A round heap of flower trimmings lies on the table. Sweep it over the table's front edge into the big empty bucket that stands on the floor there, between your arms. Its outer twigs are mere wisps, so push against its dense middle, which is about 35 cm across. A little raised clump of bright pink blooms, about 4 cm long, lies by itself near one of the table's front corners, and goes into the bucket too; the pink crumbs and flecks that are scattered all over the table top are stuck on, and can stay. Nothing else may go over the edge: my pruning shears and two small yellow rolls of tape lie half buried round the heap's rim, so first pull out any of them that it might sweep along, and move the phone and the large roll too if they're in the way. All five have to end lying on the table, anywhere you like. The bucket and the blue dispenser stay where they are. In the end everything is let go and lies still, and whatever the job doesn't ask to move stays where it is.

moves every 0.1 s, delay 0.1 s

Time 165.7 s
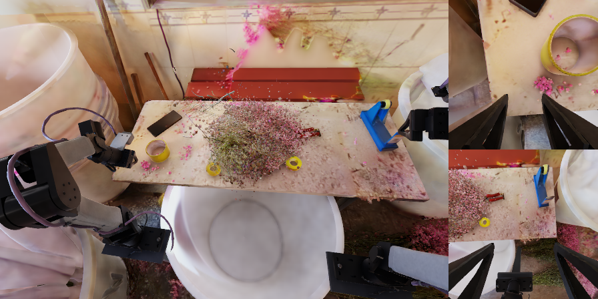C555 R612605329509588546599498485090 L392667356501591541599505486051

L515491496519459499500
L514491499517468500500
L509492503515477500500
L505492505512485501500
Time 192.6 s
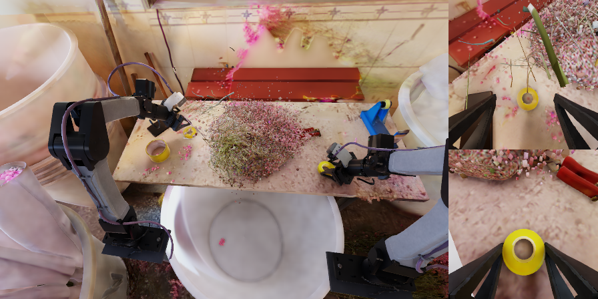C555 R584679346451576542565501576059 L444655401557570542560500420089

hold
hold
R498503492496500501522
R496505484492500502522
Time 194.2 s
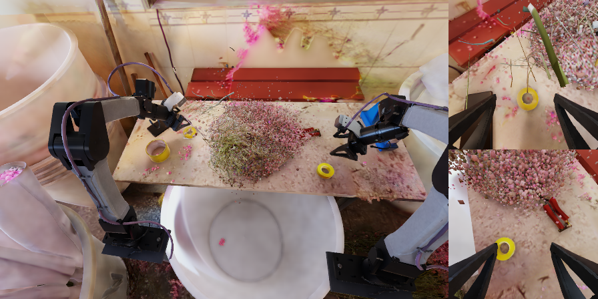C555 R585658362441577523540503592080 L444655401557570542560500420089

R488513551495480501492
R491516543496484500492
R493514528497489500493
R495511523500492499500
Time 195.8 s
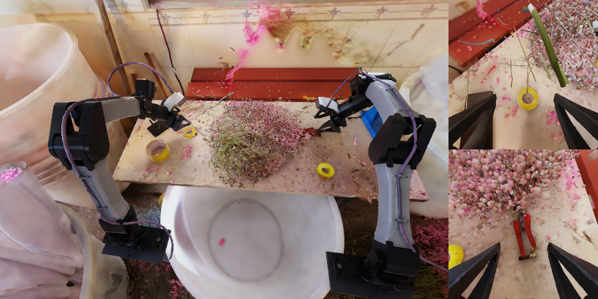C555 R581665390437577509515501599071 L444655401557570542560500420089

R501502500
hold
hold
hold
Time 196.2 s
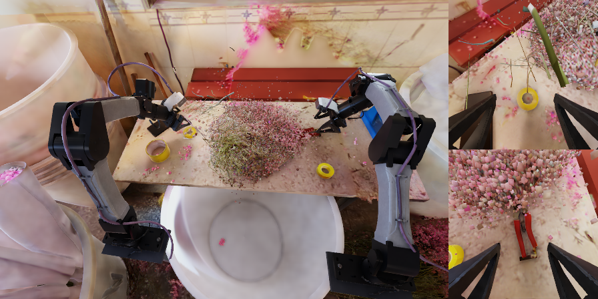C555 R581665389437577509515502599071 L444655401557570542560500420089

hold
R501500502
R501499502
R501499502
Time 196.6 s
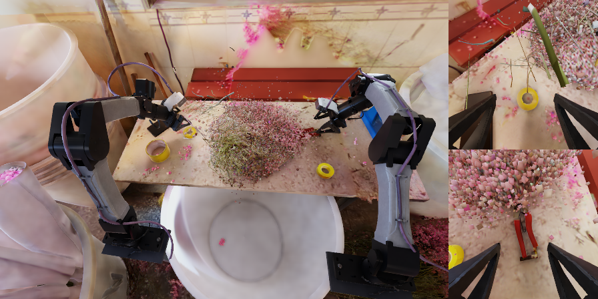C555 R581666389437577508515502599071 L444655401557570542560500420089

R501499502
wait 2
R496511508503499499500
R491522516505497499500
R487532514504497499500
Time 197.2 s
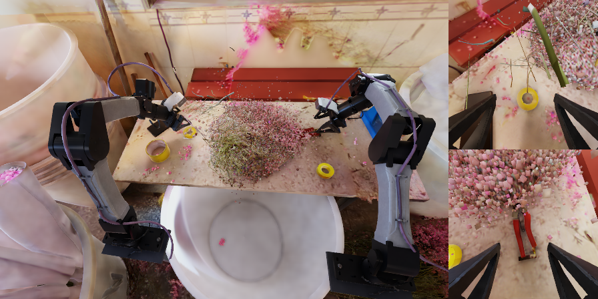C555 R581666390438578510515500599071 L444655401557570542560500420089

R483539509501497500500
R485533499498498500500
R488526496497499500500
R494517496
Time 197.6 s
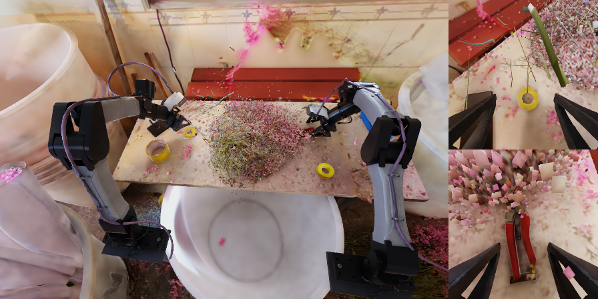C555 R576676392438578508511499599071 L444655401557570542560500420089

R498509499
R499503501499501500460
R500503500499501501460
R500502500499501501477
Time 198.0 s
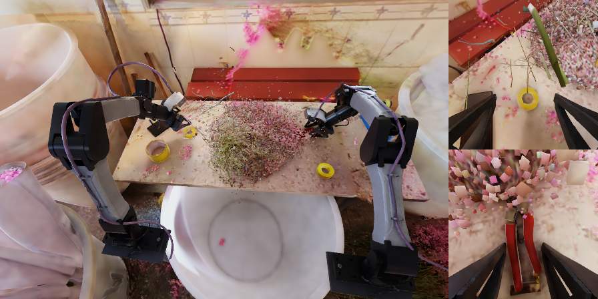C555 R575679391438578507510500599050 L444655401557570542560500420089

R499502499498501501484
R499502499498501501484
R500502499499501501484
R500502499
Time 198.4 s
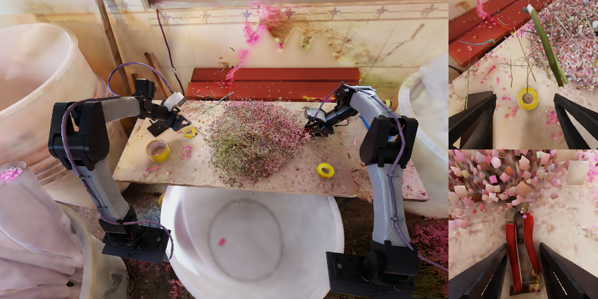C555 R575679391438578507510500599047 L444655401557570542560500420089

R499502499
R499502499
R499502499
R500502499
R500502499
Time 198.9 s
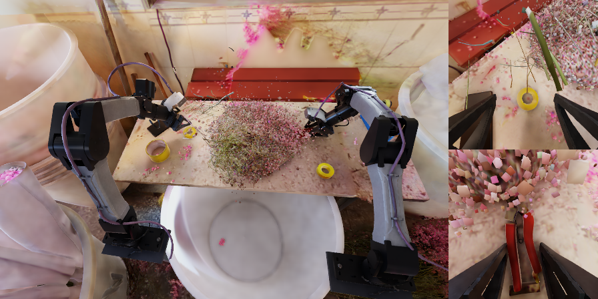C555 R575679392437577507511500599047 L444655401557570542560500420089

R500502499
R500502499
R500502499
R500502499
R500502498
R500502499
R500502498
R500502498
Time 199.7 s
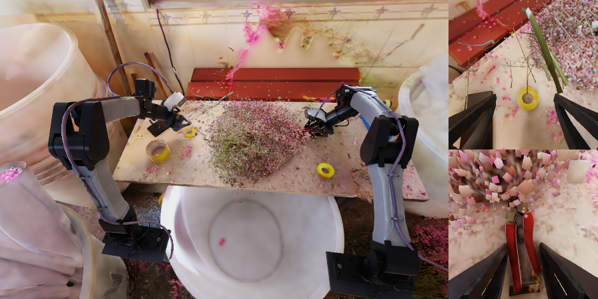C555 R575679392436577507511500599047 L444655401557570542560500420089

R500502499
R515502500501504498490
R530501502503508498490
R552497512506519498490
R571493523508529497490
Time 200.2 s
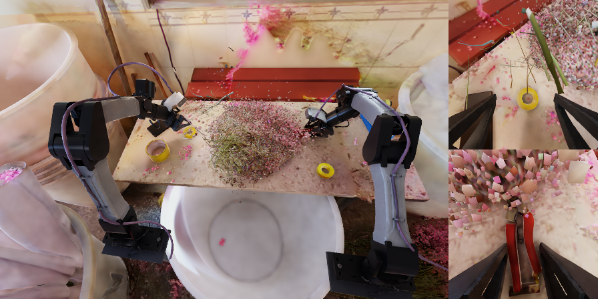C555 R576679391435575510514498599046 L444655401557570542560500420089

R582486511505540495490
R584479498502546495490
R574478486501546494490
R563476487502542494490
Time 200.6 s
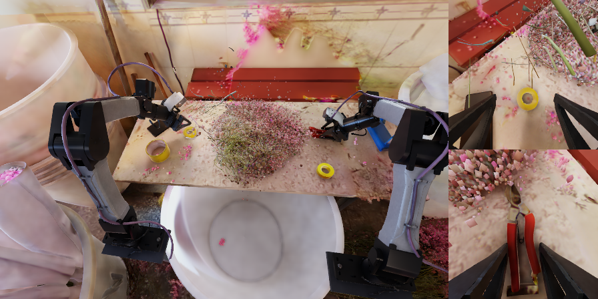C555 R593678387441575529546502589045 L444655401557570542560500420089

R543482489504532495490
R530487489505523496490
R520494495505514496490
R516501498503508497490
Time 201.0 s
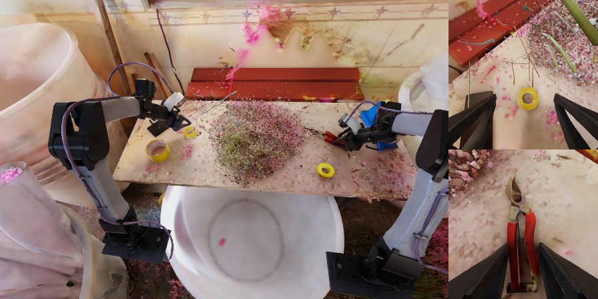C555 R604679378454578543571503570045 L444655401557570542560500420089

R514500502501505497490
R513500501500503497490
R513500501500503497490
R513500500500503497490
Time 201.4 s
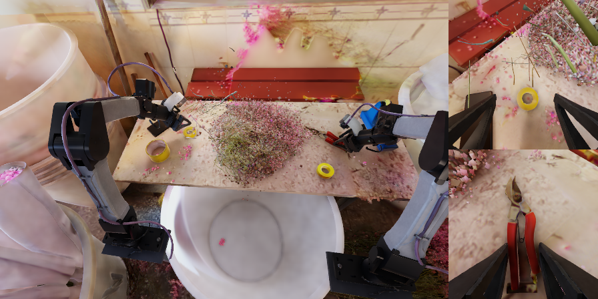C555 R604679378455577545574503568045 L444655401557570542560500420089

R513500500500503497490
R513500500500502497490
R512500500500502497490
R509500500
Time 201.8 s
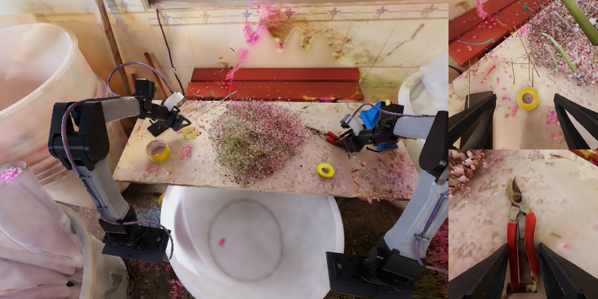C555 R606679378456577546574503567044 L444655401557570542560500420089

R505500501
R502500501
R502499501
R502499501
R501499501
R501499501
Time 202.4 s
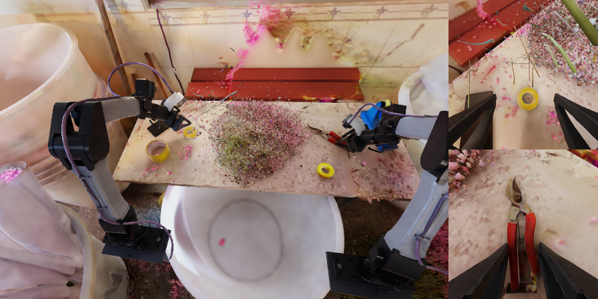C555 R607679378457577546575502566044 L444655401557570542560500420089

hold
hold
hold
R497500497498500501522 L500498502500499499500
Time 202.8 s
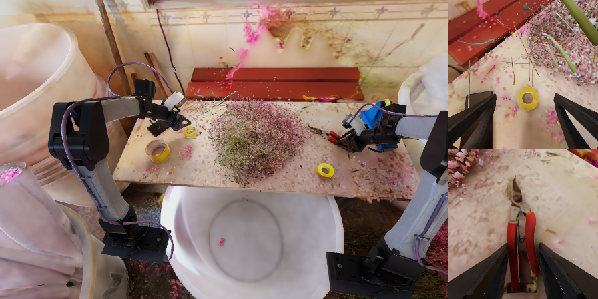C555 R607679378458578546575501566044 L444655401557570542560500420089

R494501493497499503522 L501497504501498499500
R494485495499500505517 L506500515502498498500
R491466502504499509500 L512502525502498497500
R489449517509501510500 L518507538503499496500
